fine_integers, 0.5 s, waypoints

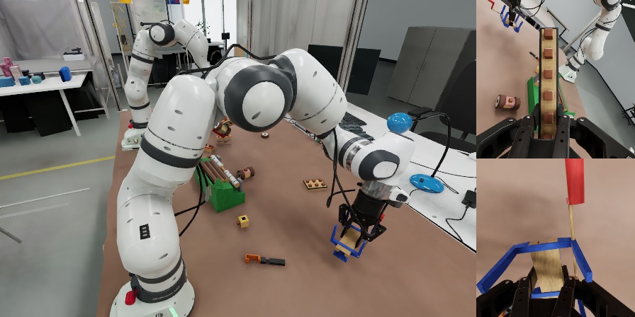R 571 -595 94, -25 -7 -97, 30 -96 0, 45. L 434 85 259, -47 -81 -36, -73 13 67, 32. Camera 53 -936 716, 30 79 -53, 93 -36 0
57080,-59478,9377,30438,4617,-3972,4453,43367,8462,25928,15482,-11750,1605,3189

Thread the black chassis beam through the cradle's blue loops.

54514,-51670,11711,30104,449,-5188,436,41854,8992,24541,18530,-13011,76,24
